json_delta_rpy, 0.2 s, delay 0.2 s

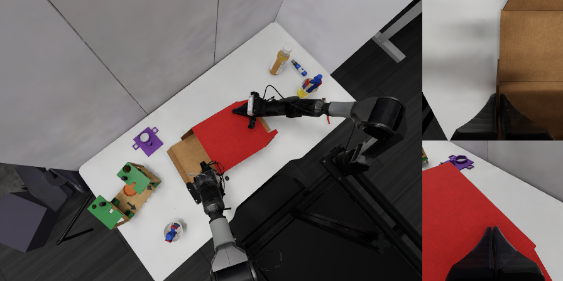R 437 -60 133, 60 61 -51, 71 -70 0, 0. L 284 173 93, -2 -14 -99, 99 -10 0, 3. Camera 280 197 948, 15 -13 -98, -62 -78 1

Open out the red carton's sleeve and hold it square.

{"right": {"position": {"x": 0.2, "y": -0.4, "z": 0.3}}, "left": {"position": {"x": 0.1, "y": -0.3, "z": 0.1}, "rotation": {"roll": -0.2, "pitch": -0.2, "yaw": 0.0}, "grip": 0.14}}
